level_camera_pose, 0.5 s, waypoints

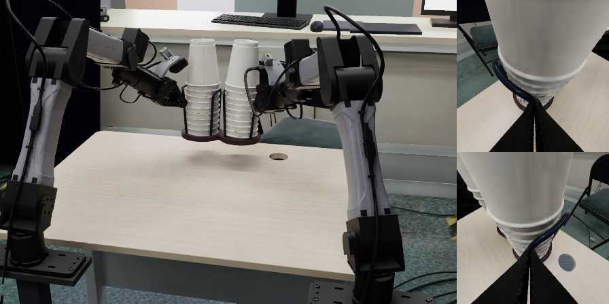R 69 480 1429, -54 51 67, 82 15 55, 3. L -117 484 1471, 73 58 36, 51 -11 -85, 3. Camera 641, 0 39 92, 100 0 0
R517620607446551567582515555003 L471621618573558536551489415003

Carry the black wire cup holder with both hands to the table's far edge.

R517626612446548570582511556000 L471628623574555538550493413000
